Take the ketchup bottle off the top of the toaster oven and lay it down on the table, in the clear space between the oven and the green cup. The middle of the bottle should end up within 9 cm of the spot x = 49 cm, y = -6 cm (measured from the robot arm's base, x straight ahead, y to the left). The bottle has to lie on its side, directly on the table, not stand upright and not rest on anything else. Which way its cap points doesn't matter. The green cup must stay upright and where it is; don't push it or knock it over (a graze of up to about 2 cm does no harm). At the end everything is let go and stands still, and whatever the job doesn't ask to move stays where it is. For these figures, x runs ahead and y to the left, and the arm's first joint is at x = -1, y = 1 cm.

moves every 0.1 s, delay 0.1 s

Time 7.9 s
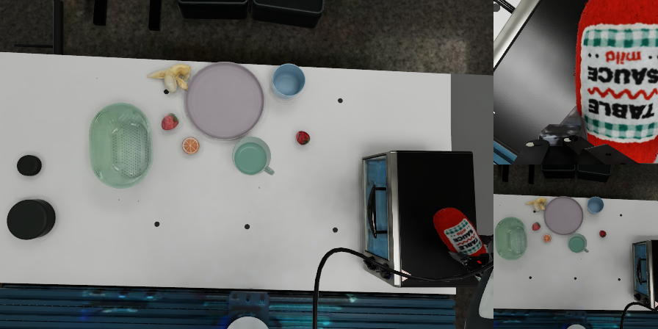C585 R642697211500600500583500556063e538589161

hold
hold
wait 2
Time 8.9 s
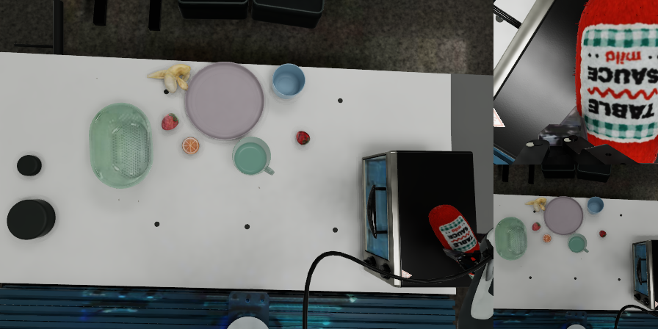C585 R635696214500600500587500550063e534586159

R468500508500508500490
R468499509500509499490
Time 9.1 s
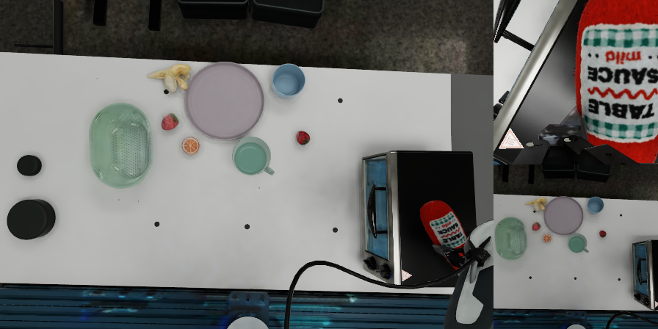C585 R629696216499600500590501544063e531584157

R468500509500509499490
R468500509500508499490
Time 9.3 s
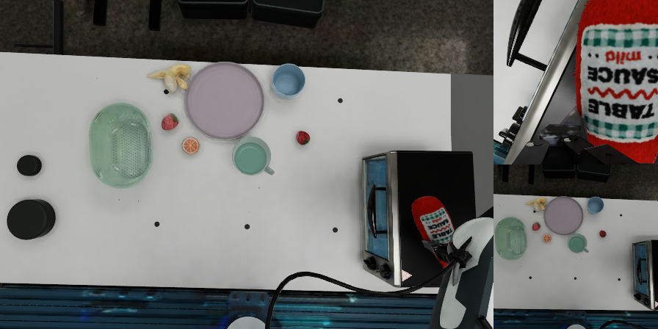C585 R622696218500600499592501538063e528583154

R469500509500508500490
R468499509500508500490
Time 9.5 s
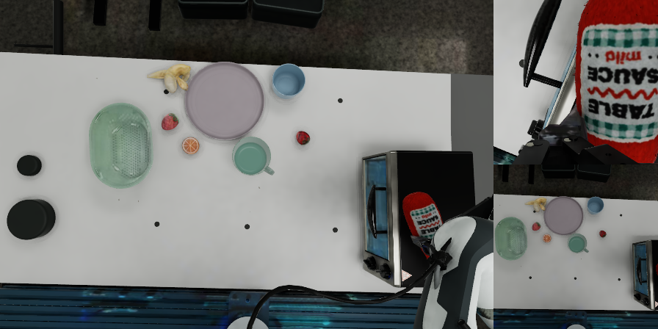C585 R615696220500600499595501532063e525581152

R467499509501509499490
R467499509501509499490
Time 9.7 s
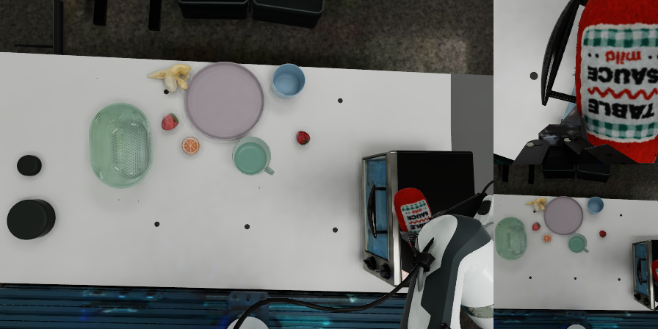C585 R608695222500600499597501526063e522580149

R467500509500508499490
R469500509500508500490
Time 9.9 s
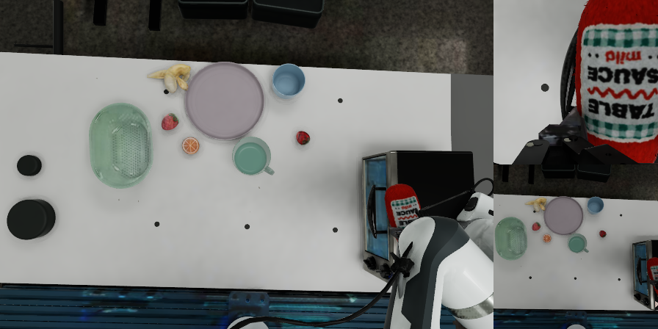C585 R601695224500600500598500520063e520579146

R468500509500509500490
R468499508500509500490
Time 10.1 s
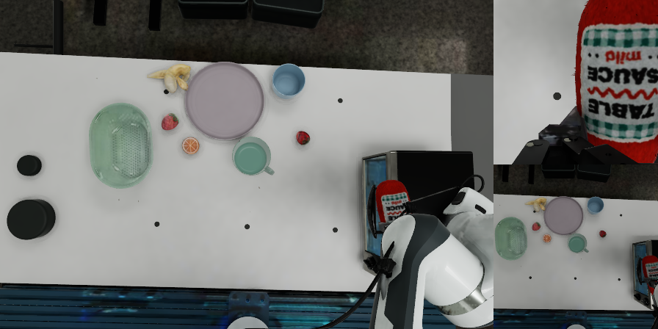C585 R595695226499600500599501513063e518578144

R468499509500508499490
R468499510500508500490
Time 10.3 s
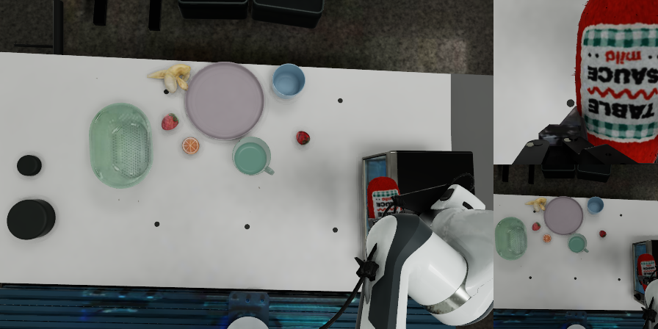C585 R588695229500600499600500506063e517578142

R468499509501508500490
R468499509501509500490
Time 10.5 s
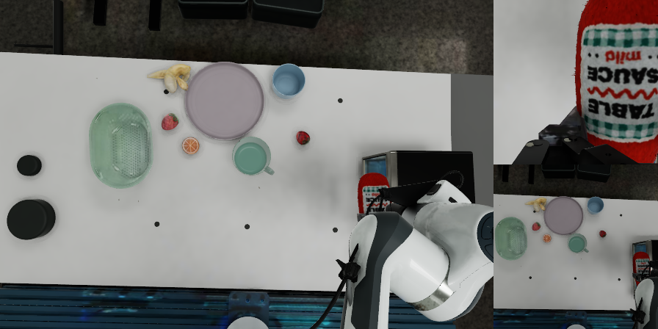C585 R581695231500600499600500500063e515577140

R467500509500509499490
R468501510500508499490
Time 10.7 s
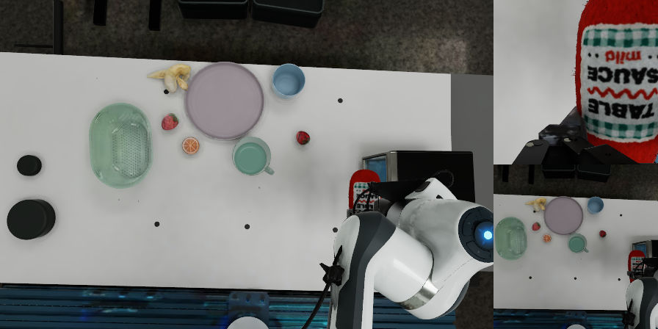C585 R574695233500600500600500493063e514577139

R468504510500508500490
R469505509501509500490
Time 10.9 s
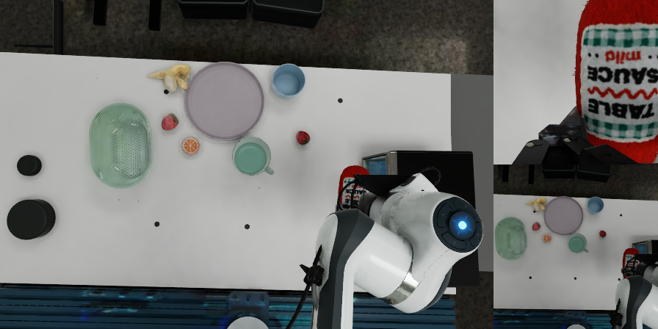C585 R567695235500600499599500487063e513577138

R468507509501509500490
R468509509501508500490
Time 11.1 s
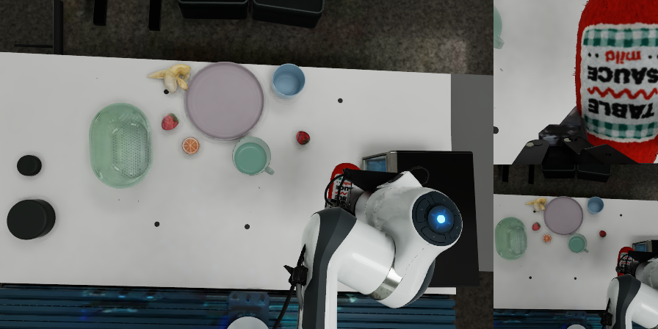C585 R561697237500600499598500480063e512577138

R470513509500508500490
R472515509501509500490
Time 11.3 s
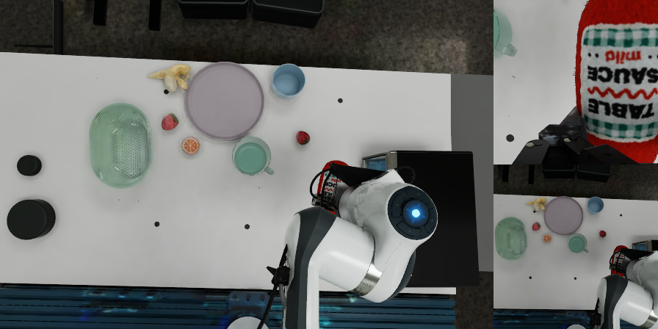C585 R554699239500600499597500474063e511577138

R473520509501506500490
R476523508
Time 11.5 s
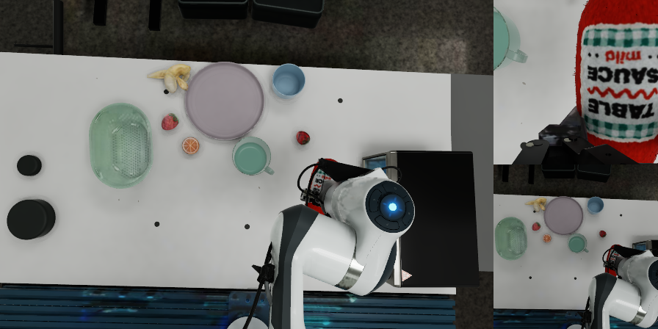C585 R549703240500600500595500469063e510577140

R480527508
R483529508
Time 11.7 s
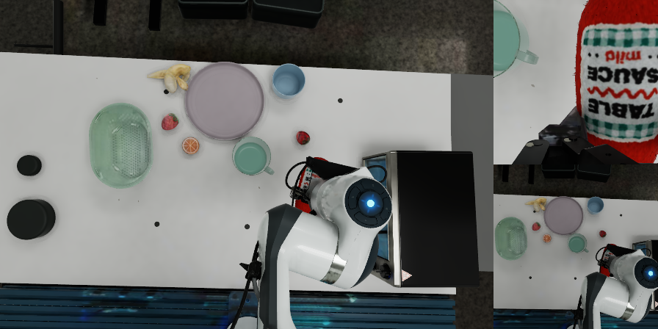C585 R545707241500600500595500469063e510577141

R487532505
R489532504
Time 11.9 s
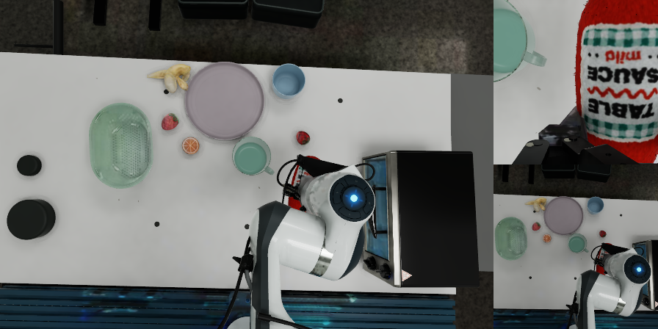C585 R541715243500600499595500469063e510578146

R493533503
R495534503
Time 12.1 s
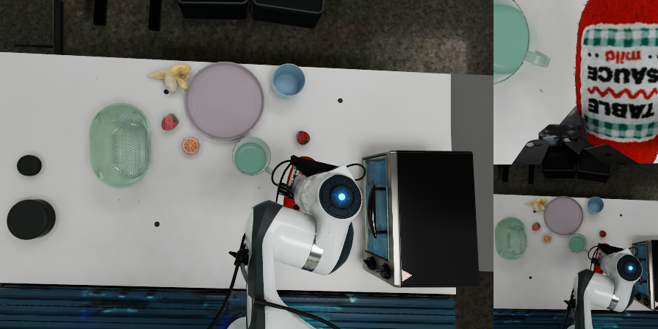C585 R540721243500600500595500469063e511579151

R497534502
R498534502
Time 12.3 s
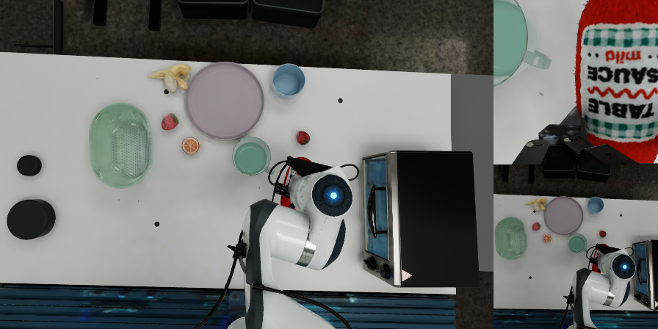C585 R539729243500600499595499469063e512580156

R499533502
R500534502
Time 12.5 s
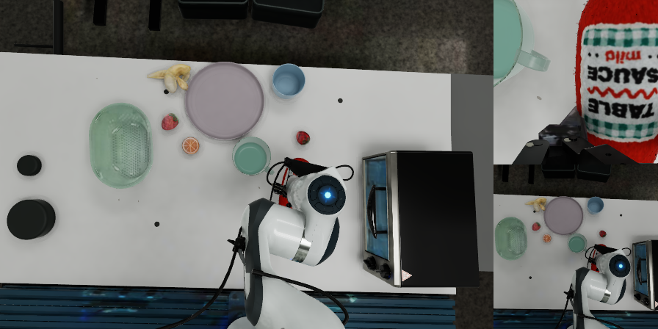C585 R539734243500600500595499469063e512582160

R500520502
R499517502
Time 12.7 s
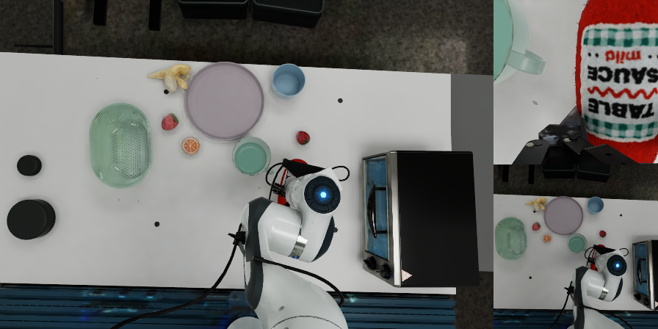C585 R539742243501600500595499469063e513584165

R499516501
R500523501
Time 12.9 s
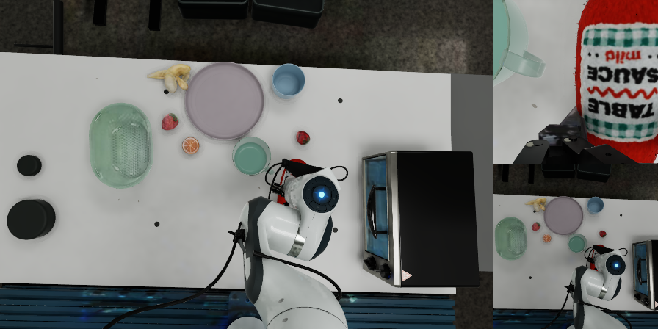C585 R539743243500600500595500469063e513585168

R500515502
R500508502
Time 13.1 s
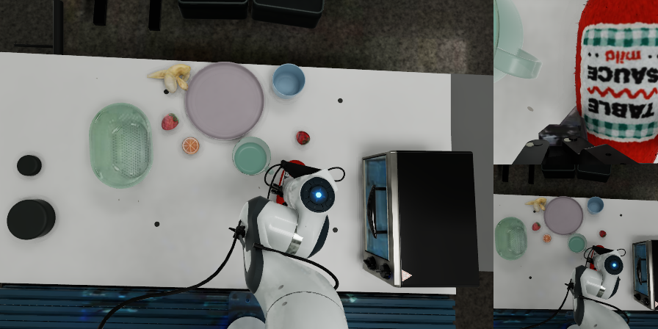C585 R539749244501600500595499469063e514587171

R499507501
R500511500
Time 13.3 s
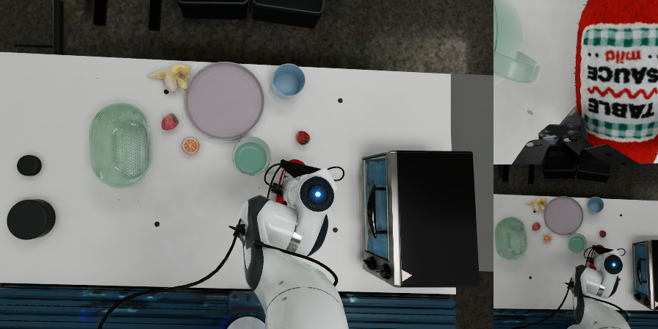C585 R539749243500600500595500469063e514588173

R500511501
R499508501
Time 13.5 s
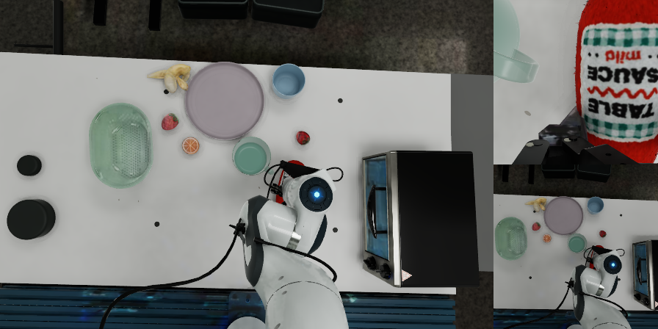C585 R539752243500600500595499469063e515589174

R499507501
R500508501
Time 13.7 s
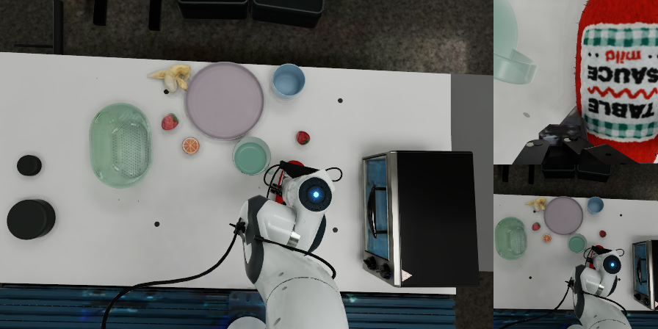C585 R539753243500600500595500469063e515589175

R500508502
R500504502
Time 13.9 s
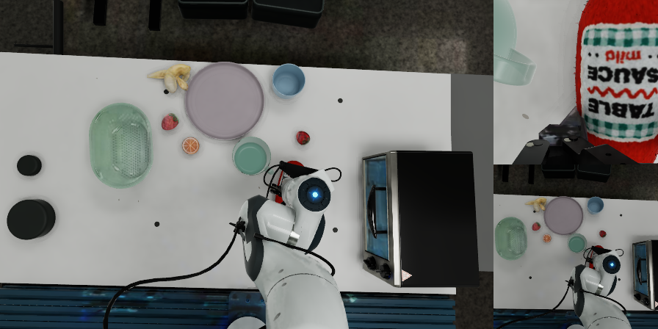C585 R539755243500600500595500469063e515590176

hold
hold
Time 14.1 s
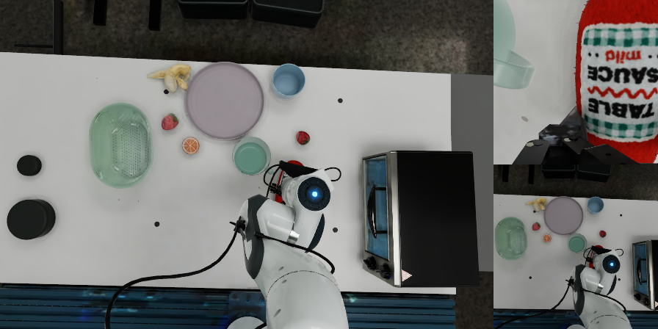C585 R539755244500600500595500469063e515590177

hold
R499500500500500501520
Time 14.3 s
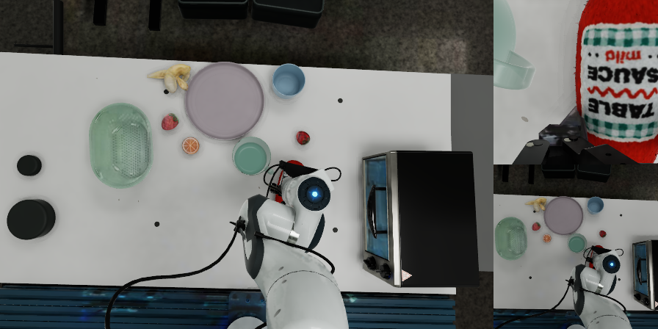C585 R539755244500600500595500469063e515590177

R500500500500500500520
R500500500500500500520
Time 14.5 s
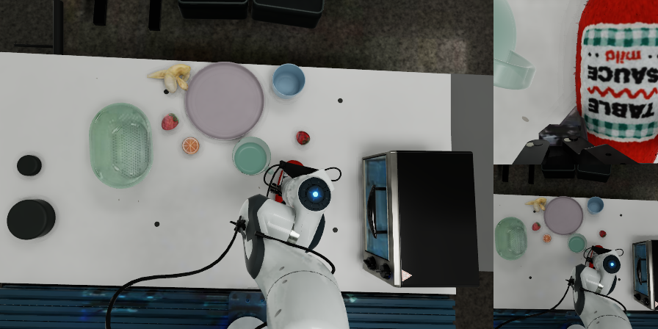C585 R539755244500600500595500469069e515590177

R500500500500500500514
R500500500500500500505
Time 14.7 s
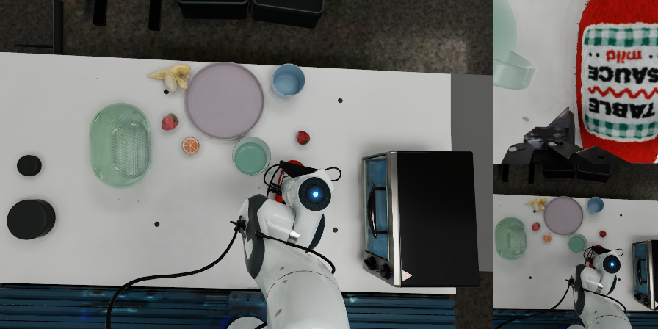C585 R539755244500600500595500469081e515590177

hold
R500491500
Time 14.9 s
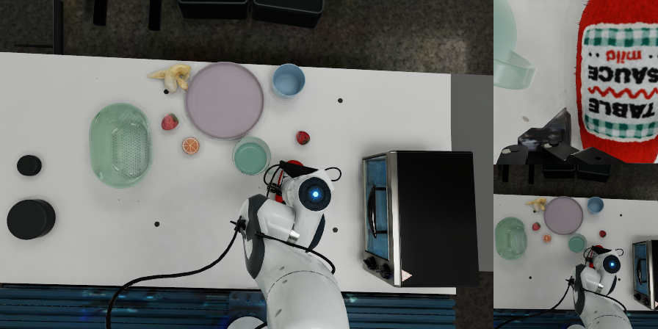C585 R539755244500600500595500469083e515590177

R500483500
R500466498
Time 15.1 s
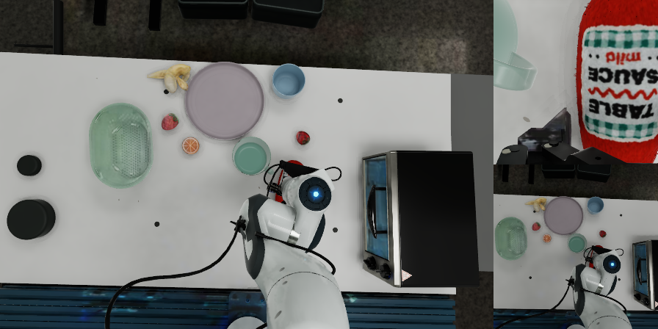C585 R539753244500600500595500469083e515589175

R500457497
R500455497
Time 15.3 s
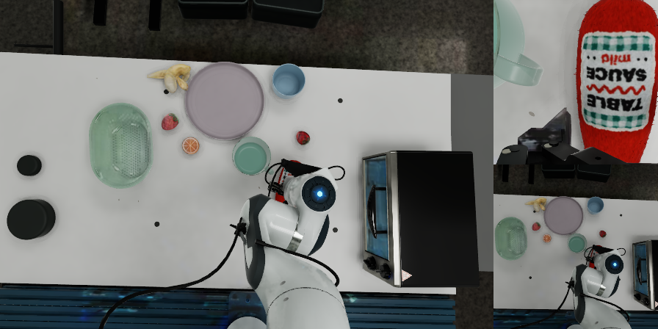C585 R539745245500600500595501469083e514586170

R500459497
R501474497
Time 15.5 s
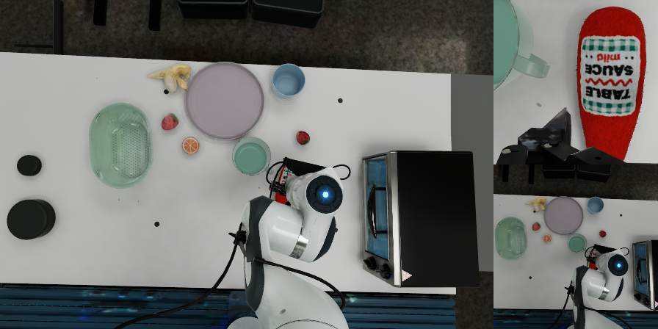C585 R539734244500600500595501469083e512582161

R500485498
R500496499
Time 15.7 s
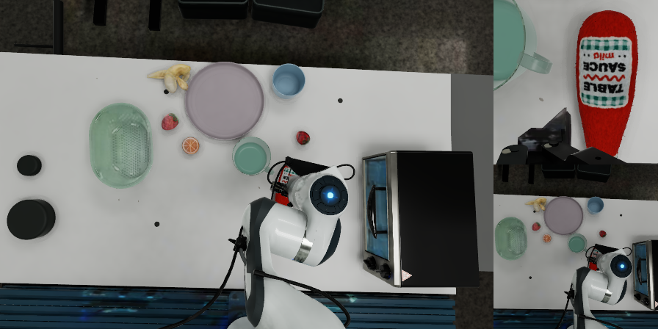C585 R539730244500600500595501469083e512581158

hold
hold
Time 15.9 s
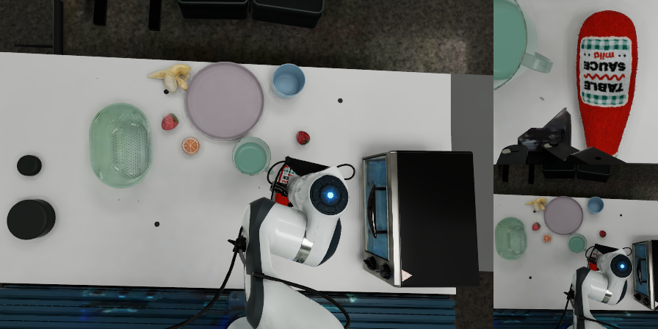C585 R539730244500600500595500469083e512581157

hold
hold
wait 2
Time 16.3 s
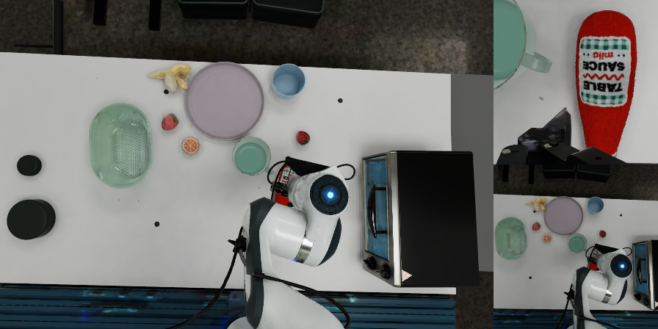C585 R539730244500600500595500469083e512581157

hold
hold
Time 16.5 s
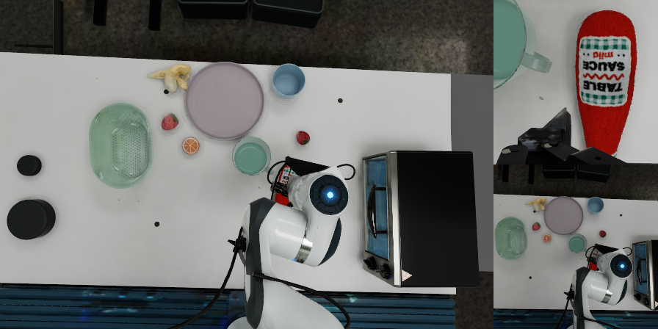C585 R539730244500600500595500469083e512581157

hold
hold
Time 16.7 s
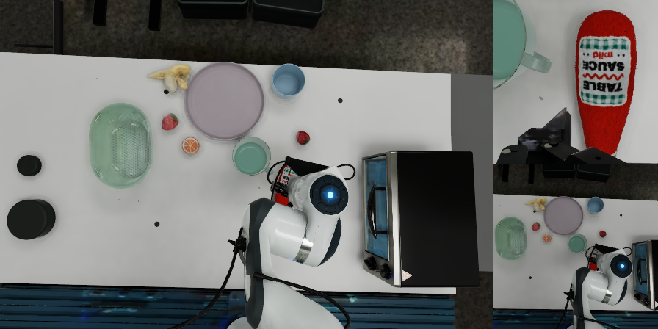C585 R539730244500600500595500469083e512581157

hold
hold
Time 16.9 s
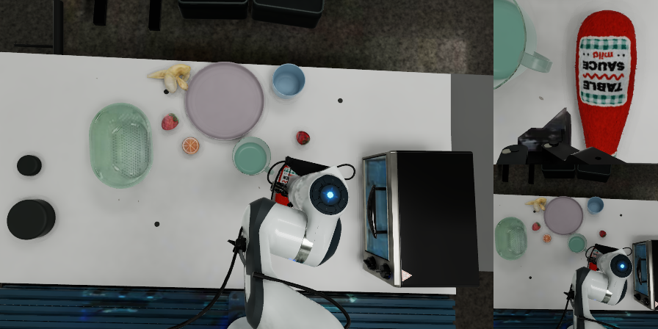C585 R539730244500600500595500469083e512581157

hold
hold
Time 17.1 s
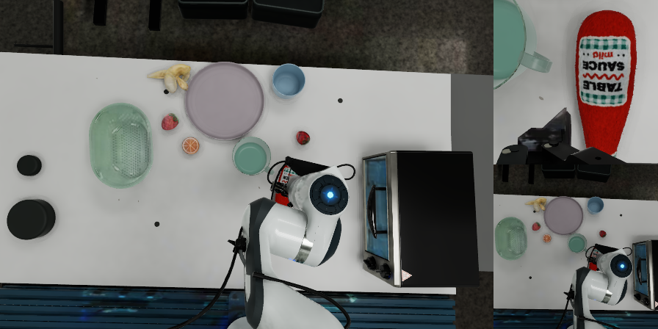C585 R539730244500600500595500469083e512581157

done
